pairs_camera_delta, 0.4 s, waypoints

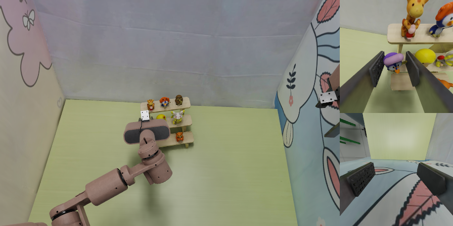R 406 15 702, -1 53 85, 4 -85 53, 82. L -92 31 1055, -10 -22 97, 99 -12 8, 38. Camera 1062, 0 -52 -85

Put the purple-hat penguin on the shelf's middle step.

R: position x=+1 y=+2 z=-1 | L: position x=+1 y=-4 z=+4 rotation rx=+0.0 ry=+0.1 rz=+0.2 grip=-4
